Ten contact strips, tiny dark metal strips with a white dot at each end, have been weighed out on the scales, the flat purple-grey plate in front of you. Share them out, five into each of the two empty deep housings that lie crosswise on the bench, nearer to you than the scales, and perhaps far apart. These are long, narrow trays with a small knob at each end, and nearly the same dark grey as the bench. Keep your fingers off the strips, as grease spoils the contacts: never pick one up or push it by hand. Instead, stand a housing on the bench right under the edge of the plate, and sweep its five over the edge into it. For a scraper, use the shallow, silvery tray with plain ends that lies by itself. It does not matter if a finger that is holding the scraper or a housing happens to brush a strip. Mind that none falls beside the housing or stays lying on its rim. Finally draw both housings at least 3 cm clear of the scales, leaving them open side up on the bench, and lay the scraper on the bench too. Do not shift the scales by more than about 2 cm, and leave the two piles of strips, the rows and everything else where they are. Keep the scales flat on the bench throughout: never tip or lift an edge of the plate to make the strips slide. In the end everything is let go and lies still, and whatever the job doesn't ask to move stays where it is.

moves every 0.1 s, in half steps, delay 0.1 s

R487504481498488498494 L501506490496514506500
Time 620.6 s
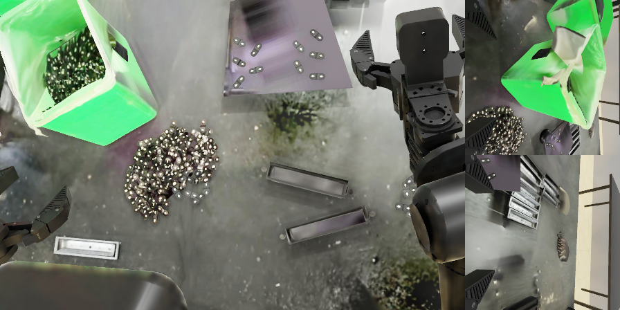C571 R512689334493559580600501508108e525681212 L369695287529561574594495467108e365646157

R476510464496474496494 L503510480493528513500
R477514453496470494489 L498514472491532515491e426444509
R479514451496470494491 L498516472491532515491e429440511
R475514450494470494488e590456462 L498520468491532517488
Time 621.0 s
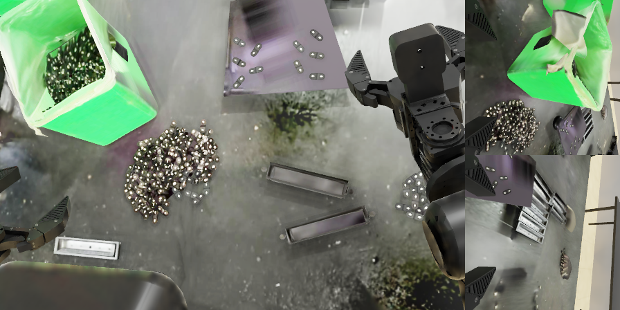C571 R507691327480561577597500525100e534678207 L370696284537566565587501450105e356640159

R477514451495470492492e592448468 L500516472491532517492
R483516453495470490489 L500516472491532515491
R477518449493470492492 L500514474491532515494
R475516452494470494489 L498516472491532515492
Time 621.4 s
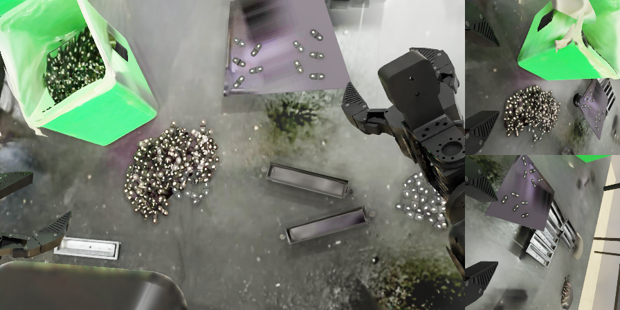C571 R501693317466564569589498546088e549669201 L371699278543574552572506431094e345633163

R475516452496470494492e563440482 L500514474491532515494
R477516451496470494494e561438486 L498514472491532517491
R474518448494468494500 L500514472493534516493
R475516452493468492493 L500514472491532515491
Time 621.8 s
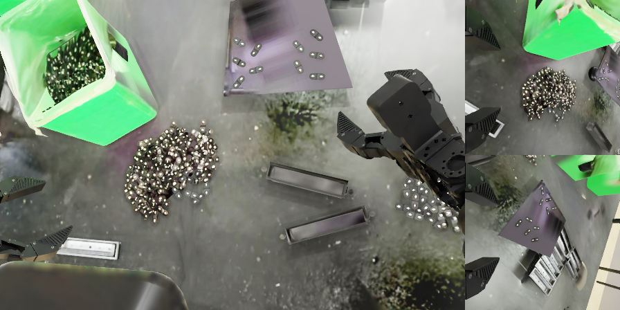C571 R495695308454567558577497564079e561658198 L371702273545581537553509416085e337627168

R475514452495470492494 L500514474491532515494
R471514452496470494489 L500512474493532514492
R470518448494468494492 L500514472491532515494
R473516450494468494488 L500514472491532515491
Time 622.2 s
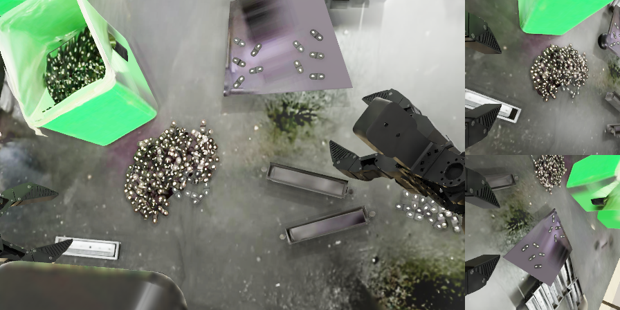C571 R489697299445571545561497579071e568649199 L371705267543588522531508405077e330623174

R475516450494468494492 L500514474491534515493
R475516454494472494488 L500512476493530513491
R479514461496476496492 L499510480495524512494
R482510471498480498494 L499508482495520510500
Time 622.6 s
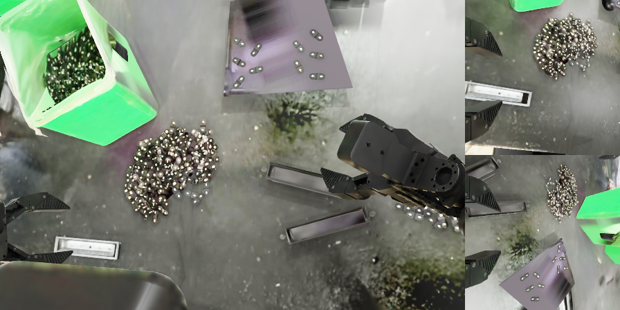C571 R484700289440574530543498590059e573642202 L371707262537593508509505401068e325619181

R493508482498490498500 L503504490496512504500
R493506484498492498500 L503502492496510504495
R491504485498490498500e511480519 L501504490496510504495
R491504485498490498500e511478519 L501504492498510504500
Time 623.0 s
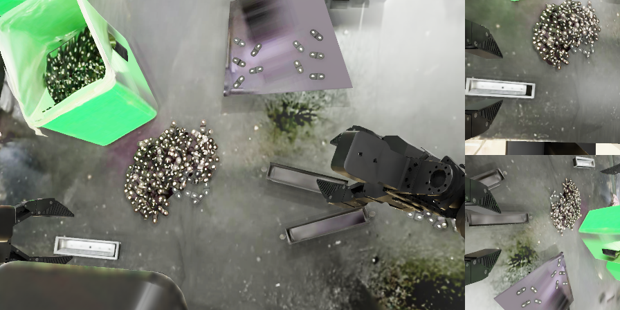C571 R482701285438575524535499594055e575639204 L371708260533594502500502400064e323618185

R495504490500492496500 L499504492498510504500
R495502490500492498500 L501502492498508502500
R493502490500492498500 L502502494498508502500
R493504490500494498500 L502502494498508504500
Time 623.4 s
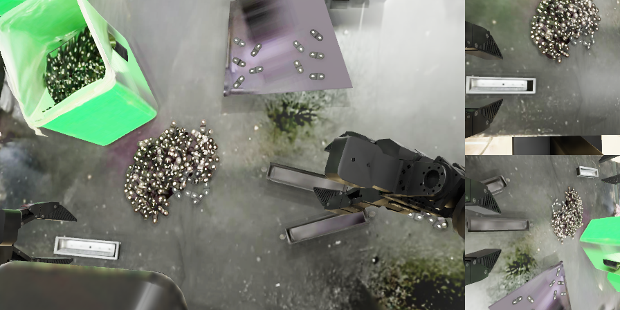C571 R480702283438576519530500596055e576636207 L372709259531595499494501400061e322617187

R495504490498494498500 L502502494498506504500
R497502492 L502500496
hold
hold
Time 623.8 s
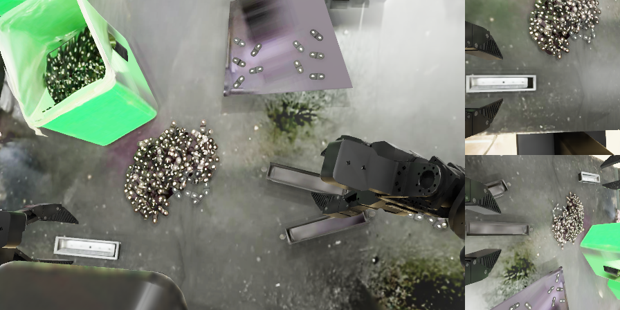C571 R479702282438577517527500596055e577635209 L372709258529596498491500400061e321617188

hold
hold
R501518488500500500460 L503516492500500500481
R501536478500500500460 L507530486500498500481
R500546474500502500468 L507534484498498498485
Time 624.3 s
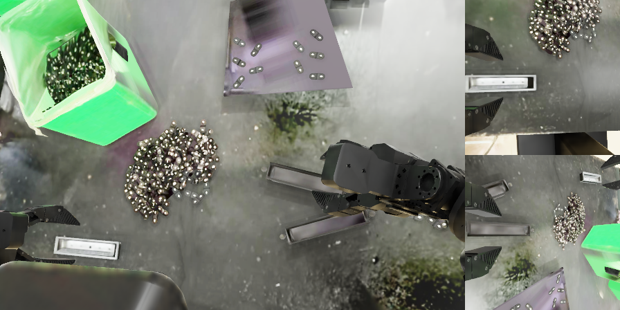C571 R479704281438577517526499596038e577635208 L372711258529596498491501400053e321617189

R498546476498502500486 L503532488498498500494
R497540484 L500528494
R498534494 L500524496
R498522500 L498518498
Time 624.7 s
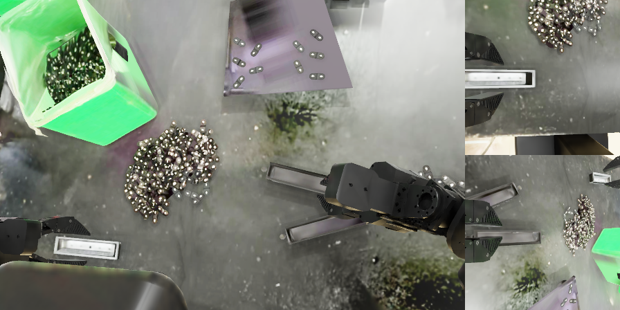C571 R480713277439577517527500596015e576636206 L373717256529596498491500400043e320617190

R498514500 L498514498
R498506502502500502485 L498508500500498500460
R498500502502500502485 L498504500500498500460
R498500500500500500490 L498502500500500500467
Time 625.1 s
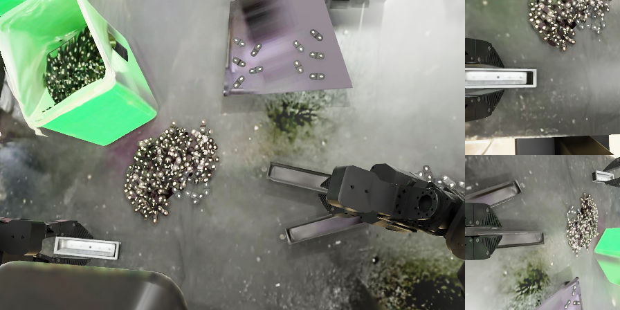C571 R479715277438577517527500596006e576637205 L373719255529596498492500400028e320617191

L500502500500500500479
L498502500500500500479
L498502500500500500479
R498486506 L508472503
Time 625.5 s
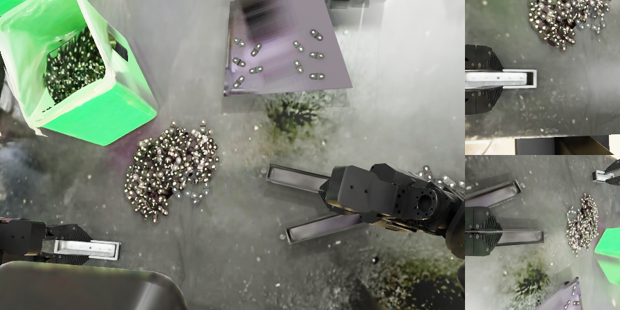C571 R479715277438577517527500596002e576637205 L373719255529596498492500400022e320617191

R499472510 L516444507
R497462518 L523428513
R499476512 L513456511
R491486523502496500499 L531472516
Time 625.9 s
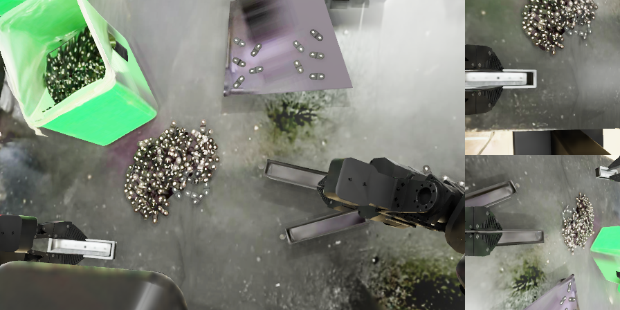C571 R479711278438577517527500596002e576638207 L376709256529596497492499400022e320617190

R484492531500492500499 L553474519
R479490545502492502499 L572468521
R477492546504492502499 L572478523502500498490
R477496544504492502499 L572484525
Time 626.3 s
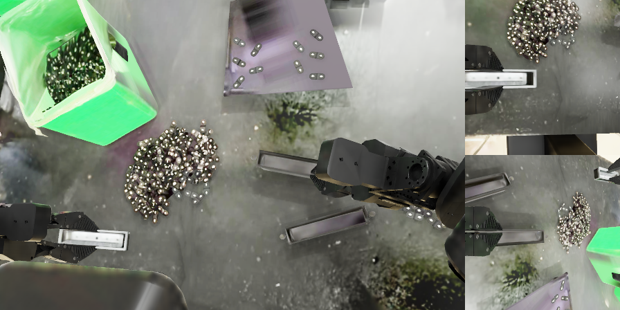C571 R476710284437577514522501598002e573642212 L386704260529596497493499400022e318620198

R477498542502490500499 L572488523
R486498529 L545492515
R484494531502496502499 L543492517
R480498533500492502499 L559490520
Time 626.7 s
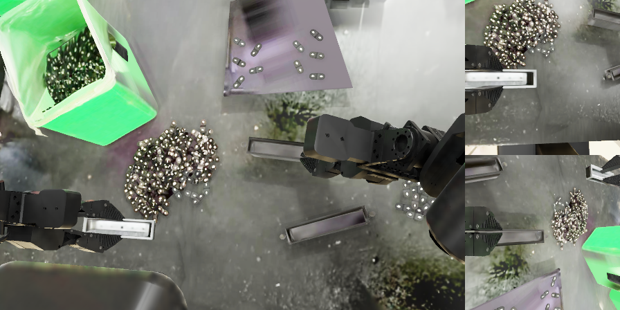C571 R473710290437577511517500599002e570649219 L398703263530595497493499400022e315621218

R477498542500492500499 L568486530502500502490
R484496531 L536490526
R484496529502494502499 L536492534e529446602
R482500533502492502499 L556490530
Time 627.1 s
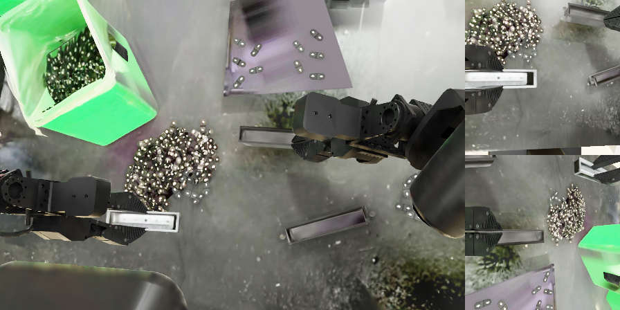C571 R470710296436577507512501599002e566653226 L409701266530595497494498400022e318613242

R479500540502492500499 L567488538
R484496527 L542492525
R484496527502494502499 L540494529
R482500533500492502499 L552494533
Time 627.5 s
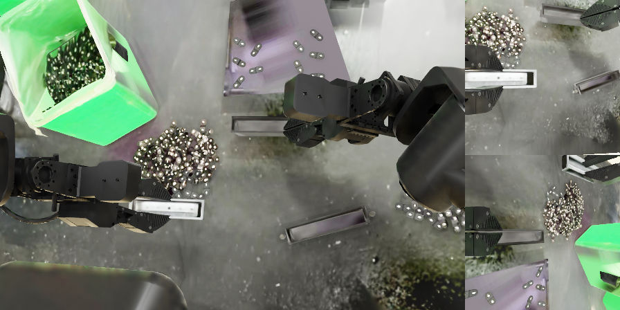C571 R466710302436577505507500600002e562655232 L419699271529596497493499400022e327605262

R479500540500490500499 L565490544
R484496529502494500499 L540494529502498500490
R491494515 L535494538
R498498502 L541494547
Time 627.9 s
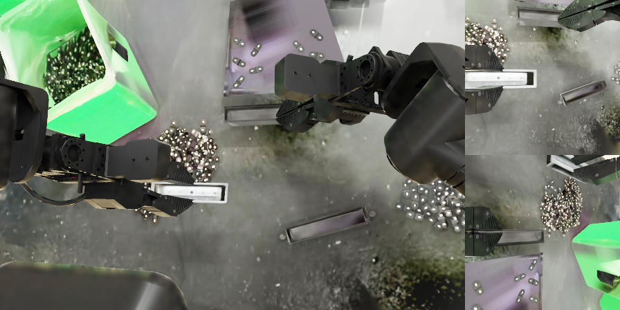C571 R464710307436577501503500600002e559657238 L429698276529596498494500400022e337601273

L552492561
L533496538
L523496545500496498490
L524498559
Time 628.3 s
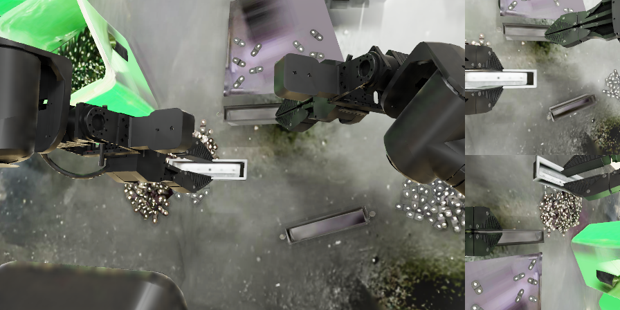C571 R463710307436577501502500600002e558657238 L436697285529596498494500400022e345599279

L529496576
L519498547
L511498549
L508498562
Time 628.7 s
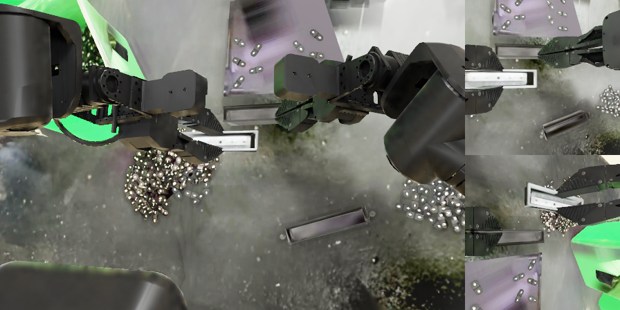C571 R463710307436577501502500600002e558657238 L441696296530595498495500400022e349599283

L509498580
L505500550
L501502550
L502502562
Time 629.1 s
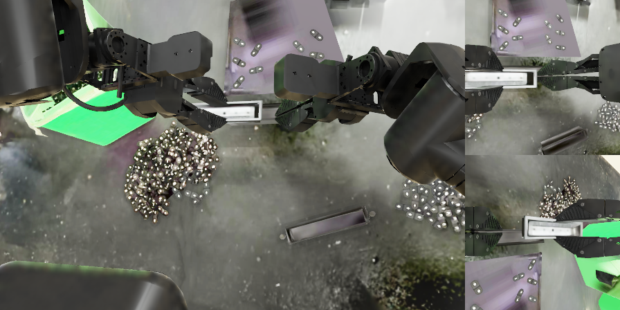C571 R463710307436576502502500600002e558657238 L442696307530595498495500400022e353598285

L501500580
L501500550
L499502550502496502490
L502502562
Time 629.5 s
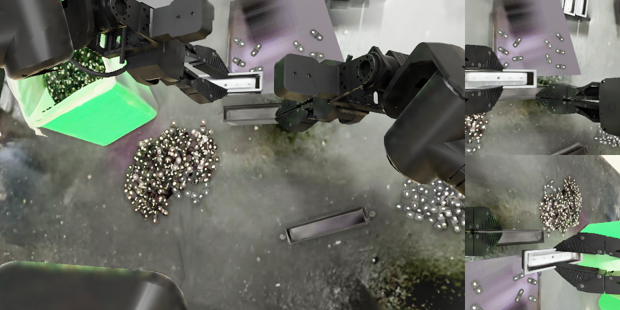C571 R463710307436576502502500600002e559657238 L443696319530595498495500400022e357599287

L501500580
L499502552
L499502552
L502502562
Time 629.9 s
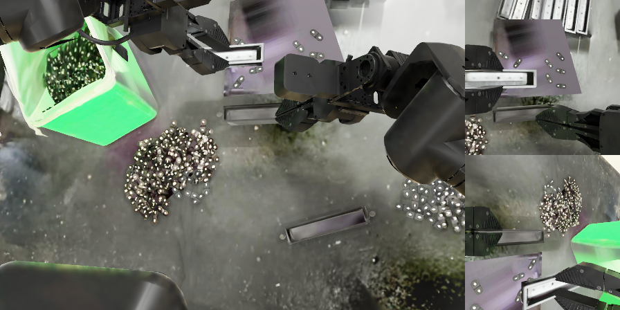C571 R463710307436577502502500600002e559657238 L443696330529596499496500400022e362599289

L501500574
L497502552
L497502544500496500490
L499502540
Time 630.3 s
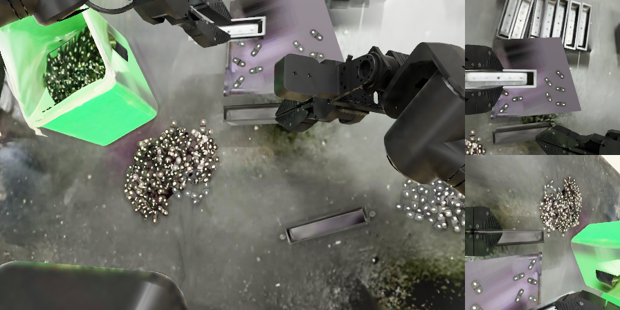C571 R463710307436577502502500600002e559657238 L444696341529596499496500400022e368601291

L501500540
L500500532
L498500526
L497502522
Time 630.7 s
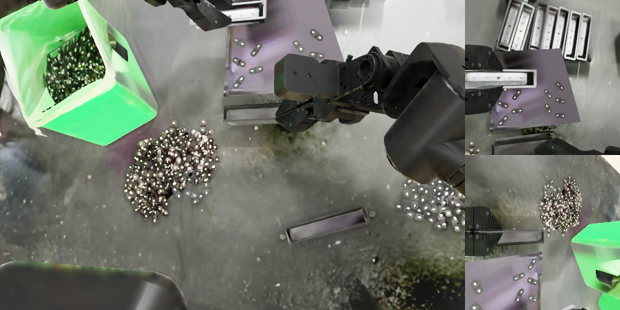C571 R463710307436577502502500600002e559657238 L444696348529596499497500400022e372603293

L497502518
L499500514
L499500514
L499500514
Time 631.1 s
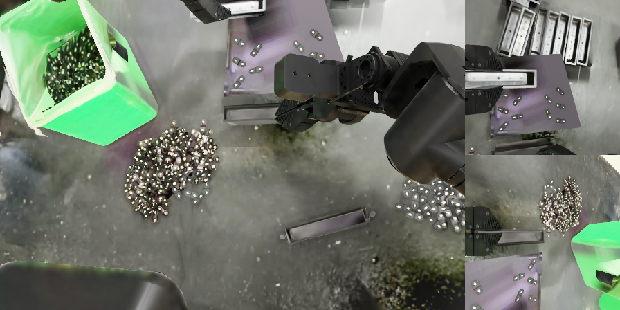C571 R463710307436577502502500600002e559657238 L444696351529596499497500400022e374603293

L497500514
L499500510
L498500506
hold
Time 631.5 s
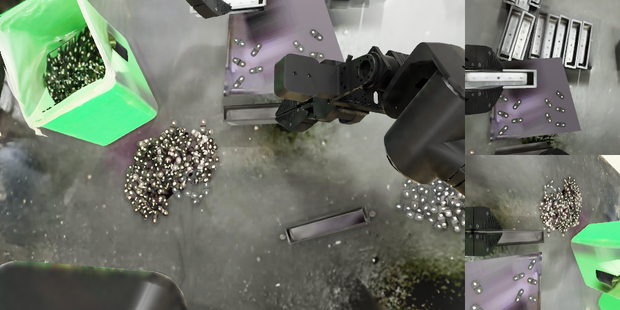C571 R463710307436577502502500600002e559657238 L444696352529596499497500400022e375604294

L498500504
hold
hold
hold
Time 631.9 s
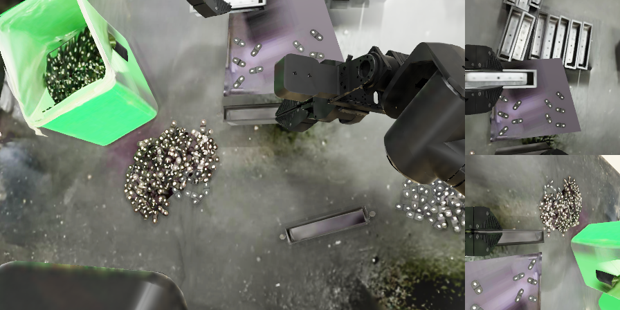C571 R463710307436577502502500600002e558657238 L444696353529596499497500400022e375604294

hold
R495510510 L498510498
R489518523 L498520494
R485520523 L497526492
R485518519500496500499 L497526490
R491514511 L497524490
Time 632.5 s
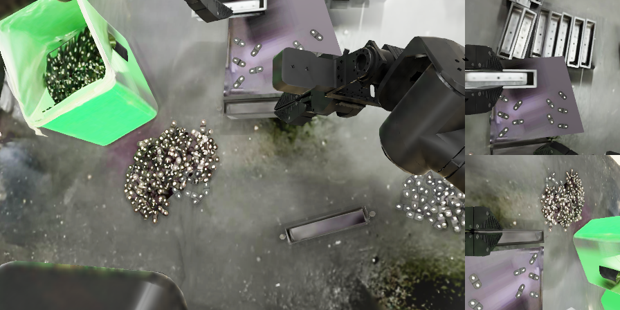C571 R462714311436577502502500600002e556658240 L444700352529596499497500400022e375606294

R492512505 L497526492500498500490
R496506504 L497524492
R496502504 L497520492
R498502504 L498514494
